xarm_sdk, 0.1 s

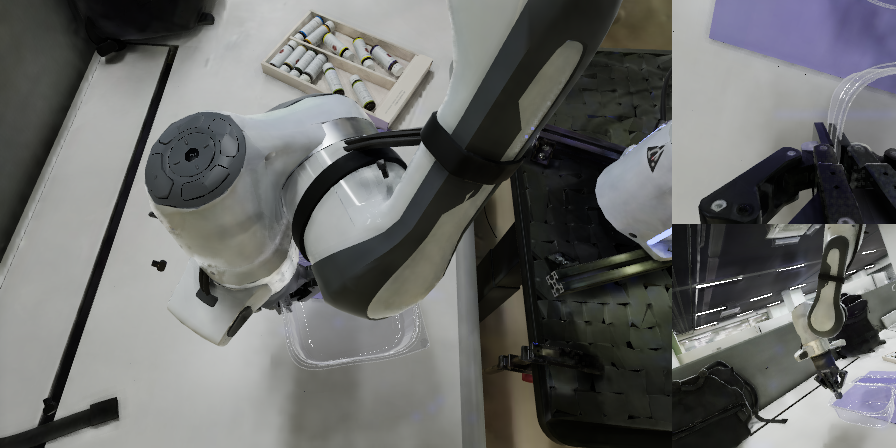R 510 187 93, -5 -2 -100, -96 -27 5, 7. Camera 422 350 668, 4 -44 -90, -100 -7 -1
arm.set_servo_cartesian([510.2, 187.0, 92.7, 177.1, -0.1, -74.2])
arm.set_gripper_position(68)

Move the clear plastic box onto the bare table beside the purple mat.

arm.set_servo_cartesian([515.1, 210.6, 94.5, 175.7, 0.2, -96.7])
arm.set_gripper_position(0)
